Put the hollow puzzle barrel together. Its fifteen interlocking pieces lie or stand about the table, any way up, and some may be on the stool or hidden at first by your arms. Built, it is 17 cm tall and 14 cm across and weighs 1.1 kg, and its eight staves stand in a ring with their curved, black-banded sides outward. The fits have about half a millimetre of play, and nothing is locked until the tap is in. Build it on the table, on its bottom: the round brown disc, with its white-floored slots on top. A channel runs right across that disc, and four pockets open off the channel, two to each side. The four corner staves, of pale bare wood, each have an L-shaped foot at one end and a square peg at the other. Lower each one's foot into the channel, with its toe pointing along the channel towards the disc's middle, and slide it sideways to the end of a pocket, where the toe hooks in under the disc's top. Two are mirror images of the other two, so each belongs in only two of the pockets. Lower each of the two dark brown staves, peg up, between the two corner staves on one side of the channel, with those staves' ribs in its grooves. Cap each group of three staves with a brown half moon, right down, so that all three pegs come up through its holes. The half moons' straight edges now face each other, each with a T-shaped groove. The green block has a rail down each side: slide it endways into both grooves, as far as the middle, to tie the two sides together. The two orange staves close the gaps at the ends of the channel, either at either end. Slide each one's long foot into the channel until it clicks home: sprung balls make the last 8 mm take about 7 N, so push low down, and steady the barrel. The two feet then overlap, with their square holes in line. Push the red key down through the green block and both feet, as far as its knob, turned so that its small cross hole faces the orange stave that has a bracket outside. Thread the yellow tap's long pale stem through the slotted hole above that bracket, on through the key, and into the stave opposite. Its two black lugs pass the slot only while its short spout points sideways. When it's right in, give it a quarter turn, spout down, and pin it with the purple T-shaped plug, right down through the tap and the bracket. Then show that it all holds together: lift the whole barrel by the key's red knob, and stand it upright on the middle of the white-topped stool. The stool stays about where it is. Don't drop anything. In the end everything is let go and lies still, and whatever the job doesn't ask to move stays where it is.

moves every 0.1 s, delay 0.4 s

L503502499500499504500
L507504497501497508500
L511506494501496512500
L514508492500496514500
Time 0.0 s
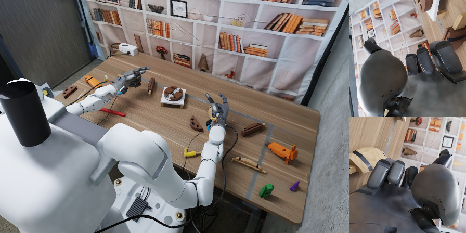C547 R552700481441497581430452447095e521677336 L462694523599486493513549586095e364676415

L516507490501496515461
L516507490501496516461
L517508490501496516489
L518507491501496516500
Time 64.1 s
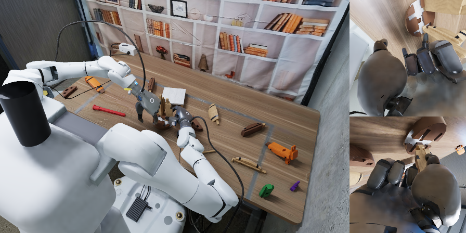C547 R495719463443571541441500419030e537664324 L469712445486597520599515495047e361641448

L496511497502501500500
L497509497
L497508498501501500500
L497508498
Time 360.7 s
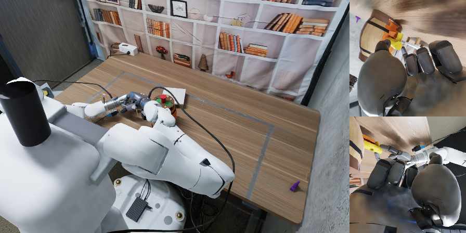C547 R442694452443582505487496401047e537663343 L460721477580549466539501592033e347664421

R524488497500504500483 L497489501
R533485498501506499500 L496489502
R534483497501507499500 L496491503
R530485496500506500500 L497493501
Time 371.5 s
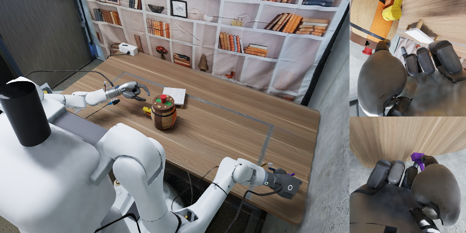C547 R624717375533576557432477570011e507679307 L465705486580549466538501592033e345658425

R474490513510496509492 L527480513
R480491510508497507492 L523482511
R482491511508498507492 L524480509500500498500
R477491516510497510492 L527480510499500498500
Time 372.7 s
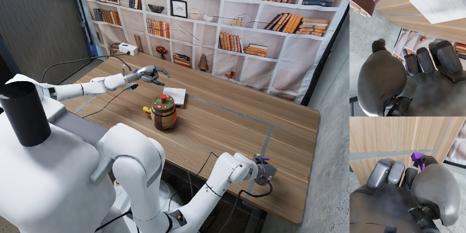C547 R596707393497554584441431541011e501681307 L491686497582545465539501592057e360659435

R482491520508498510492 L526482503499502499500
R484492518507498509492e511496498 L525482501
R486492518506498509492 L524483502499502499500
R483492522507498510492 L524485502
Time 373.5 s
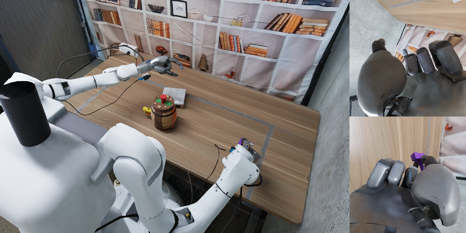C547 R579699410478530593460410520011e507680309 L509674500581543460542504591057e373658441

R483492524506498510492 L512494499
R480491527507498511492e509496501 L505497499
R480491526506498511492e513493492
R481496523504498511492
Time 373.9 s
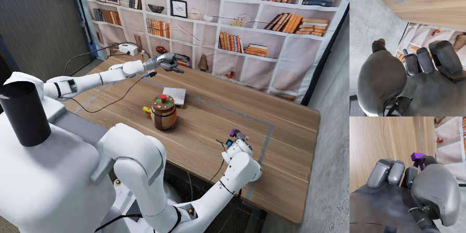C547 R571696419471518594473404510011e509680312 L516670500581542458544504589057e379657443

R479497525505497512492
R480493527506497511492e513493498
R482491528505498511492e517491495
R480495527503498511492
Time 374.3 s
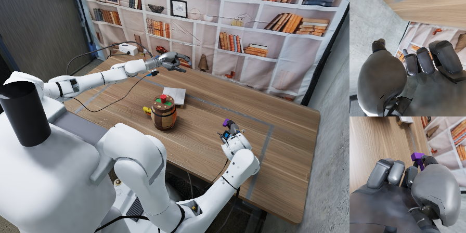C547 R564692429467505594488401501011e513679314 L517669500581541458545504589057e381656443

R479497528504498512492
R481492531505498512492e514494507
R482491532504498512492e519490504
R482493531503497510492
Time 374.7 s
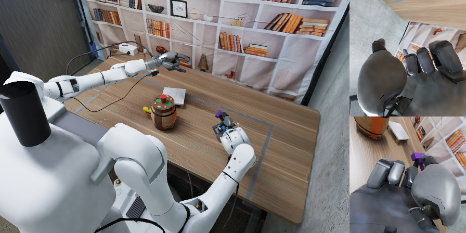C547 R557688438464493593503400493011e517677315 L517669500581542458545504589057e381656443

R488497520502498506492
R490494521503499507492e512493506
R488492528503499510492e515492509
R484494532503498511492
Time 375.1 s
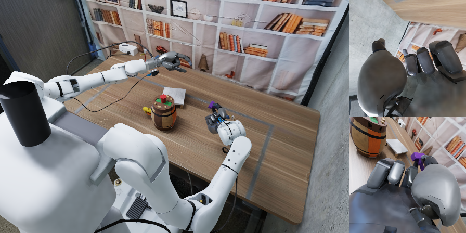C547 R548685452464480591521403488011e522675319 L517669500581542458545504589057e381656443

R489496522502499507492
R491494523502499507492e509495513
R490492529503499509492e512492518
R487492534503498510492
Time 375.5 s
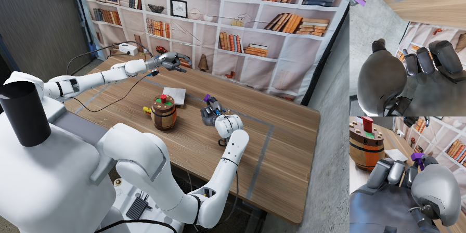C547 R543682461465472589534407484011e526673324 L517669500581542458545504589057e381656443

R491496523501499506492
R493494524501499506492
R492493528502499508492e507494522
R491492529502499508492e507493523
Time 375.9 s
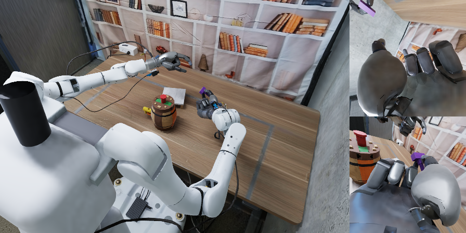C547 R540680470467466588543412482011e528672330 L517669500581542458545504589057e381656443

R493495523501499506492
R496496519501499505492
R496496516501499504492
R497496513501500503492
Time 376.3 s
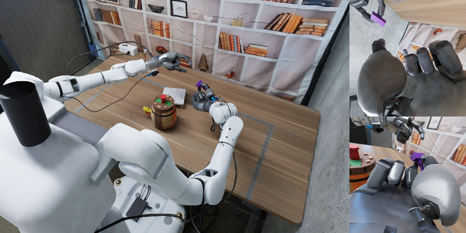C547 R536678481470460587553418480011e529671339 L517669500581542458545504589057e381656443

R496496511
R497497509501500502492e505495506
R498497509501500502492e506494506
R499499508500499502492
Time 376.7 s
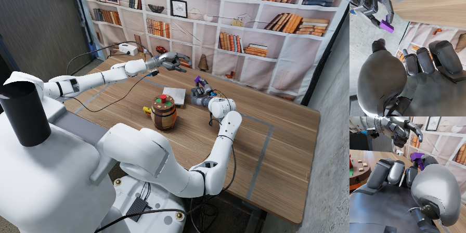C547 R534677488472457586558421480011e530669345 L517669500581542458545504589057e381656443

R499499508
R499498506
R498498504
R499499502
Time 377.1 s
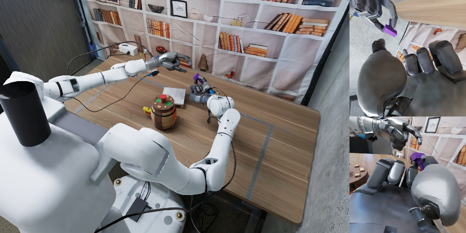C547 R533676491473456586561423480011e530668348 L517669500581542458545504589057e381656443

hold
hold
hold
L507504496
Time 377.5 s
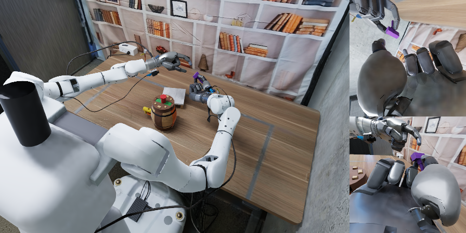C547 R533676492473456585561424480011e531668349 L517669500581542458545504589057e381656443

L515508492500499501500
L512507493
L510505493
L511505495
L511506494
L508505495
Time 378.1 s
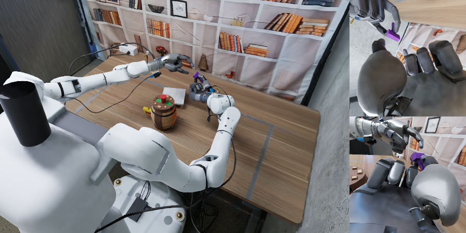C547 R533675492473456585561424480011e531667350 L521672498580542458544505590057e384657443

L506504497
L506504498
L505504498
L505503498
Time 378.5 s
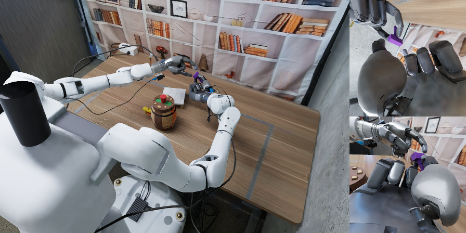C547 R533675492473456585561424480011e531667350 L525673496580542458544505590057e386658442

L506503498
L505503498
L503501498500500500460
L500500500500499500460
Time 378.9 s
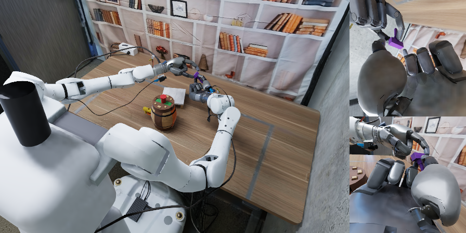C547 R533675492473456585561424480011e531667350 L528675494580542458544505590057e388658442

L500500500500499500468
L499500500500500500468
L499500500500500500468
hold
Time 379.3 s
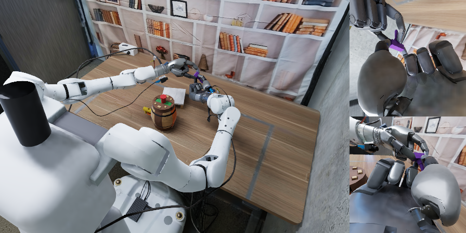C547 R533675492473455585561424479011e531667350 L529675494580543459544505590035e390658441

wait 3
R500500500500500501526
R500500500500500501526
R500500500500500501517
hold
hold
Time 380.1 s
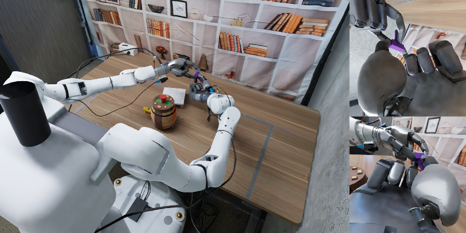C547 R533675492473455585561424480015e531667350 L529675494581543459543505590035e389658441

hold
hold
R503505489
R506511478
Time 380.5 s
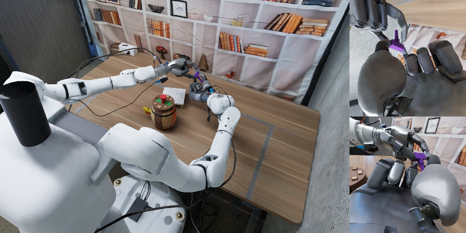C547 R533675492473455585562424480032e531668348 L529675494581543459543505590035e389658441

R499508475503499493500
R490501479506497488500
R481493483508495486500 L487502504502501502490
R480492485508495485500 L473503508504502504490
R480492488507496487516 L464503510506502506490
R483493489506496489516 L463503509507502507490
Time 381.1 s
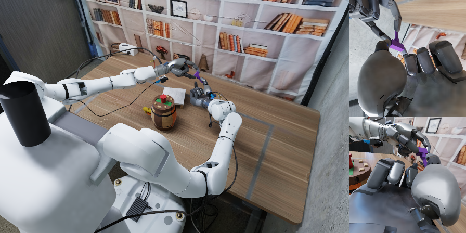C547 R532677485468454583556420477032e531669342 L529675494581543459543505590035e388658442

R486493491505497490508 L466503507507502507490
R487493491505497490500 L466506506507502508490
R486493491506497490500 L465508504507502509490
R487494491506497490500 L464509503507501510490
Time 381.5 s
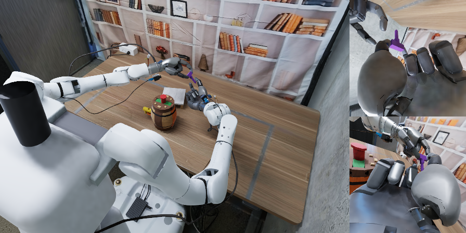C547 R524674480454453575542414472046e530670336 L517677496576551460546502589035e379656443

R492496495503498494500 L477506502505501506490
R492495495503498494500 L478507499505501506490
R489493493505497491500 L473511496507501509490
R486492491506497490500 L467514497507501511490
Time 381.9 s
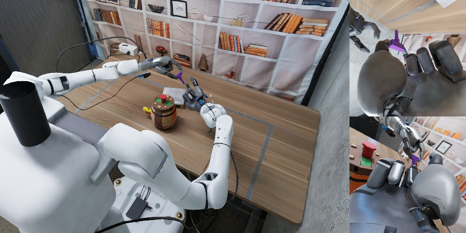C547 R519672476444455569530411466047e531670332 L503680498567564464548500588035e368652444

R486493491506497490500 L467515495506501511490
R486493491506497490500 L467516494506500511490
R487493492505497490500 L467516493506500511490
R491496495503498494500 L479510494504500507490
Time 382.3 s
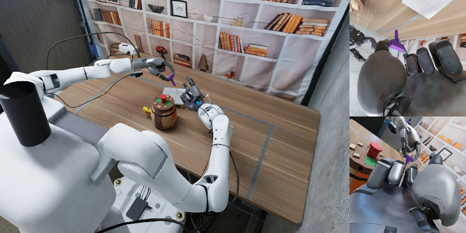C547 R514669474437458565522410462047e531670330 L492684498559574469549498587035e359648443

R491495495504498494500 L479510493503500506490
R489495493505498492500 L473512491504499508490
R486494492505497491500 L466514491505498510490
R490496494503498494500 L478509493503500506490
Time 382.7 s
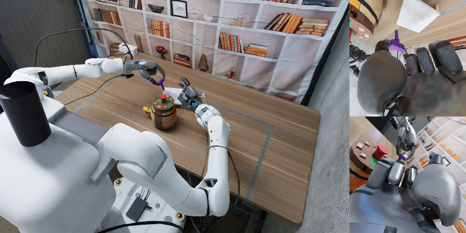C547 R510667471430461560513411457047e531669326 L481689497549583475549498587035e350643441

R492496495503498495500 L481508487502499506490
R491496495504498493500 L478509480503497509490
R490495494504498493500 L475510475504497511490e481491486
R492497496502498496500 L486506482502499506490e489498489
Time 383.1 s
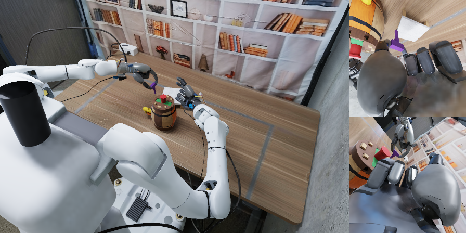C547 R506665469424466555504412452047e532668324 L470694494539590480548499588035e342638437

R497499498 L498503480501498503490
L502503479501497504490
L505501475500498504490
L505501480500499503490
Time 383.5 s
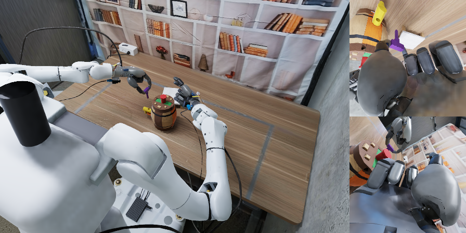C547 R503664467420470552499414448047e532668322 L462697487530594485545500589035e337636434

L505501484
L505503489500500501490e503512496
L504506493e503514496
L505506493
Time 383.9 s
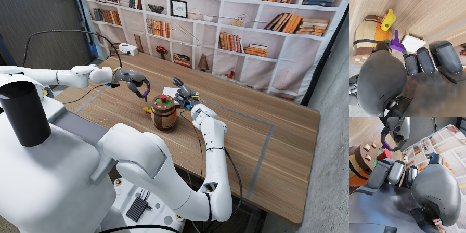C547 R502664467420470552499414448047e532668322 L462698480525596488540501591035e337637433

L504506494
L504505495
L504506494500499500490
L503504496
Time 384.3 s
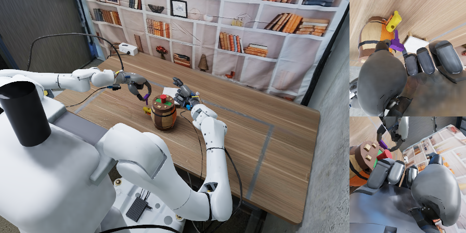C547 R502664467420470551499414448047e532667322 L464699477524596488540501591035e338640432

L503502496
L502500499
hold
hold
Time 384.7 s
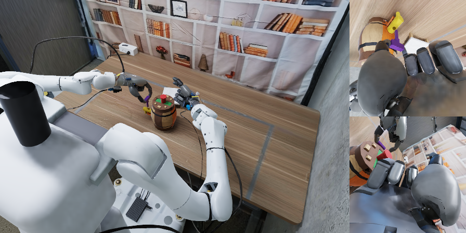C547 R502664467420470551499414448047e532667322 L464701476523597488539501592035e338642432

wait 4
L500502500
L501504499
L501504499
L500504499
L500504500
L500503500
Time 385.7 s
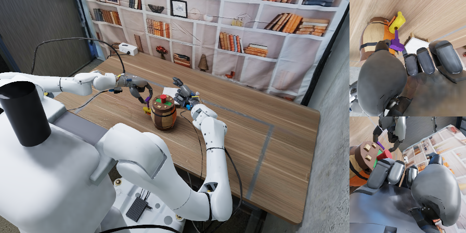C547 R502664467420470551499414448047e532667322 L465702475524596489539501592035e339643432

L500503499
L500503499
L500505499
L500505499e501507496
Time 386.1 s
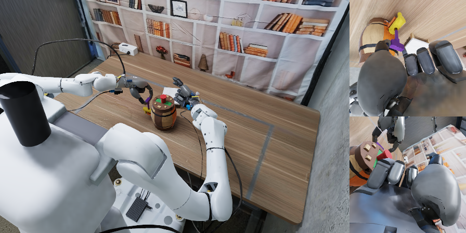C547 R502664467420470551499414448047e532667322 L465703475524596489539501592035e339644432

L500506499e501508495
L500506498
L500504499
hold
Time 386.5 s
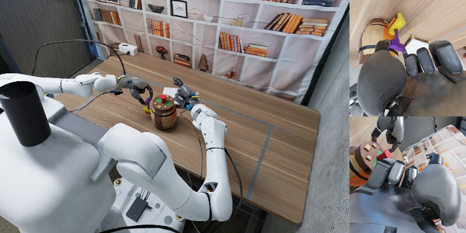C547 R502664467420470551499414448047e532667322 L465704476524597489539501592035e339644431

hold
hold
hold
hold
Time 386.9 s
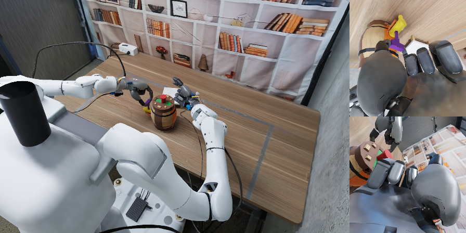C547 R502664467420470551499414448047e532667322 L465706475524596488539501592035e339646430

hold
L500501500501500500508
L500502500
L500504499
L499506500
L499506500
L500506499
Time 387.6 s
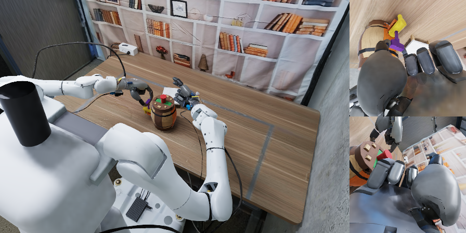C547 R502664467420470551499414448047e532667322 L465706475524597489539501592035e339647430

L500507499
L499509499
L498509499
L497508498
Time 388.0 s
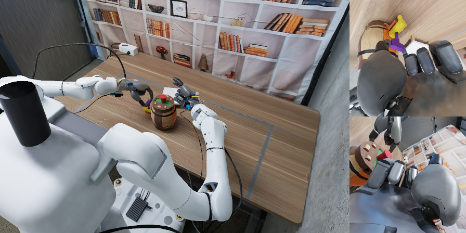C547 R502664467420470551499414448047e532667322 L465707476524597490539500592035e340647430

L496508498
L496508498
L496508498
L496508498
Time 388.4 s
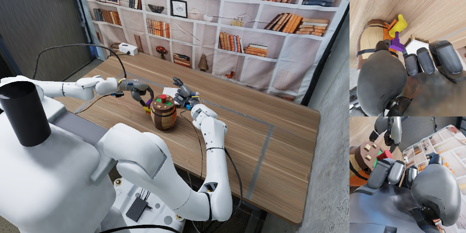C547 R502664467420470551499414448047e532667322 L466707476525596490540499592035e340647430

L496508498
L496508498
L496508498
L496508498
L496508498
L496508498
L496508498
L497505499498500500500
L497502500497501499500
L497500501497502498500
L498497503499503497500
L498498503
L497500502
L498500501
hold
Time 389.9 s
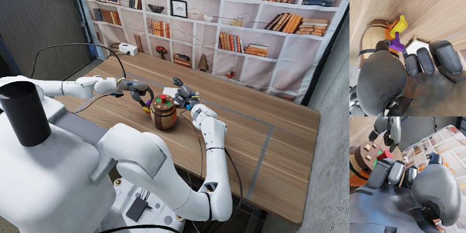C547 R502664467420470551499414448047e532667322 L466707475527595486542501591035e339647430

hold
hold
hold
hold
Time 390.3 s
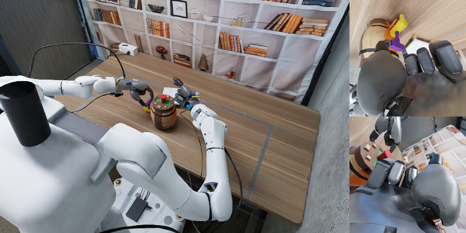C547 R502664467420470551499414448047e532667322 L466707476528595486543500590035e338646429

L499502500
L500504500
L499505500
L499506501499499499500
L499507500
L499508500
L500505500
L500504500
L500502500
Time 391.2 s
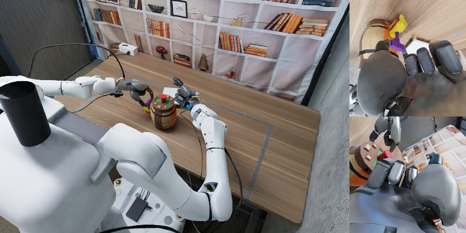C547 R502664467420470551499414448047e532667322 L466708476529595486543500590035e338646429

L500502500
hold
hold
hold
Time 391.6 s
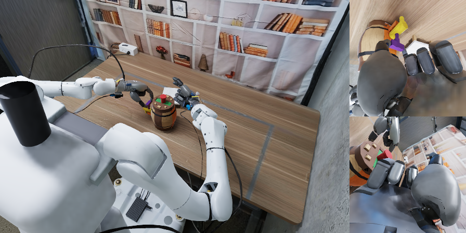C547 R502664467420470551499415448047e532667322 L466709476529595486542500591035e338646429

hold
hold
L499499500
L499498500
L500498500
L500498500
L500498500
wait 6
L499501500501501500500
L499502500
L500502500
L500502500
hold
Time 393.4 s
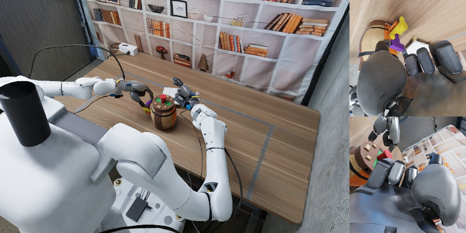C547 R502664467420470551499415448047e532667322 L466709476529595486543500590035e338646429

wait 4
L499502500
L499503500500500501500
L499502500
hold
hold
hold
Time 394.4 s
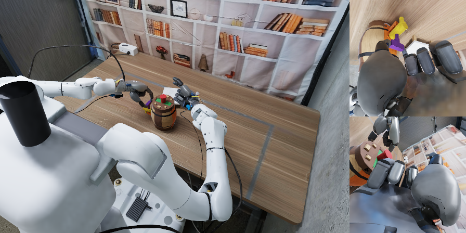C547 R502664467420470551499415448047e532667322 L466709476529595486543500590035e338646429

hold
L500501500
L500503500
L500505500
L500506500
L500505501
L500505500
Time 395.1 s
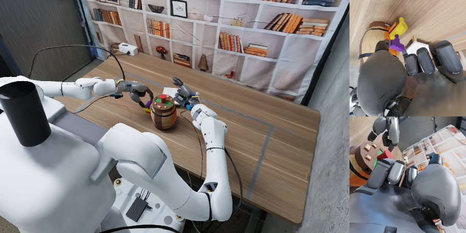C547 R502664467420470551499415448047e532667322 L465710476529595486543500590035e338647429

L500506500
L499504500
L499502500
hold
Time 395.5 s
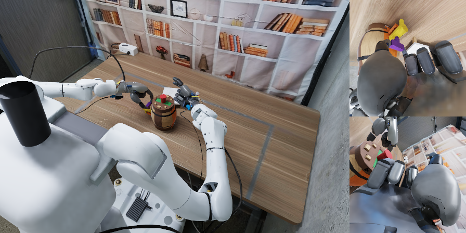C547 R502664467420470551499415448047e532667322 L466712476528595486543500590034e339647429

hold
hold
hold
hold
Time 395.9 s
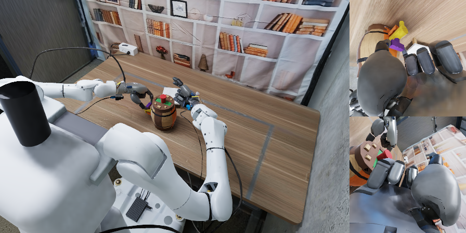C547 R502664467420470551499415448047e532667322 L465713476529595486543500590034e339648429

hold
L500500500500500500520
L500500500500500500520
L500500500500500500509
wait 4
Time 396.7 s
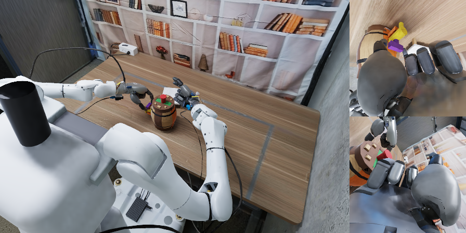C547 R502664467420470551499415448047e533667322 L465713476528595486543500590048e339648428

R507494496 L498488501
R515489493 L495477502
R521485490 L499467503500500497500
R523485488 L503462501499500495500
R518490491 L504471501499500496500
R516491493 L507472499498500494496
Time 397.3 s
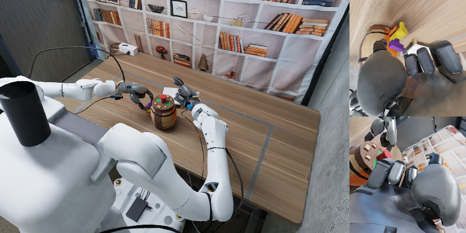C547 R505661465419470551499415448047e534666321 L464710476528595485543501590049e338646429

R515491492 L511468496496500491500e497501496
R516491493 L511469497497500491500e497504495
R509497496 L512472495496500490500
R503501498 L513475493495500490500
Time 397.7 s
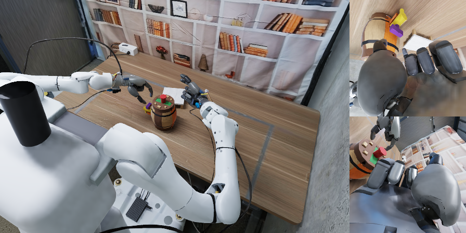C547 R512656462419470551499415448047e537662319 L465698476534592482542502591049e335642429

R500503499 L512477494496501491500
R500502499 L507487496498501494500
R500502499 L506490498498500494500e501511494
R500502499 L507491497496500494500e502514493
